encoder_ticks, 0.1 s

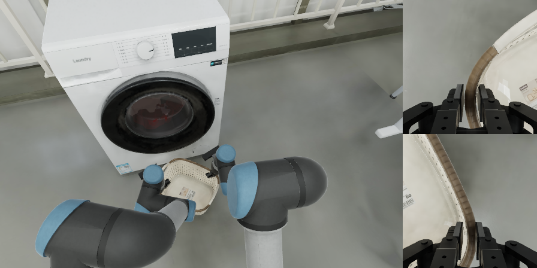R joints -188 -46 110 -164 -86 -26, 626 -185 196, 18 5 -98, 32 -95 1, 13. L joints -208 -44 107 -159 -83 -46, 619 108 186, 16 5 -99, 31 -95 0, 14. Camera 155 31 1273, 55 -17 -82, -29 -96 0
-94,1529,3296,181,1074,1749,13,-317,1542,3264,236,1103,1529,14

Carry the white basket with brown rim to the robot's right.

-147,1530,3295,186,1082,1701,0,-359,1557,3224,266,1107,1492,0
